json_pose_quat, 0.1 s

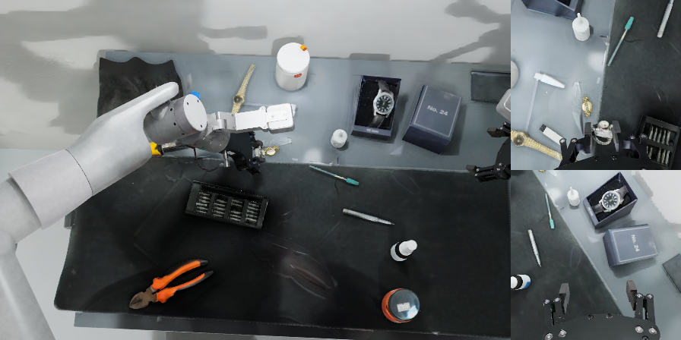R 460 -391 202, 29 50 -82, 86 -50 0, 71. L 478 1 86, 9 -50 -86, -98 -19 1, 26. Camera 142 -10 1208, 26 1 -97, 4 -100 0
{"right": {"position": [0.460, -0.391, 0.202], "rotation": [0.149, -0.826, -0.476, -0.263], "gripper": 0.071}, "left": {"position": [0.478, 0.001, 0.086], "rotation": [0.170, 0.744, -0.615, 0.199], "gripper": 0.026}}

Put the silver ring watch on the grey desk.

{"right": {"rotation": [0.150, -0.826, -0.476, -0.263]}, "left": {"position": [0.507, 0.015, 0.076], "rotation": [0.169, 0.730, -0.633, 0.196], "gripper": 0.015}}
